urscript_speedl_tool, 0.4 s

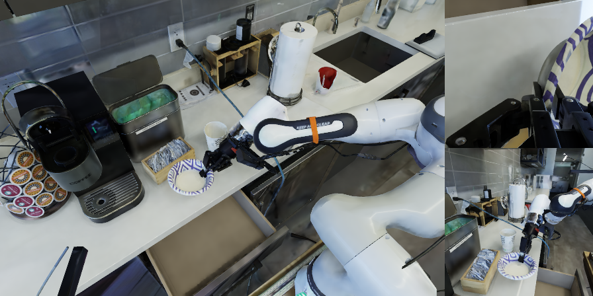R -62 757 506, -67 66 -34, -58 -76 -30, 14. Camera 1021, 0 77 63, 100 0 0

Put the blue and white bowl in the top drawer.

speedl(in_tool([0.106, 0.042, 0.044, 0.04, 0.10, -0.09]), a=5)
rq_move(214)
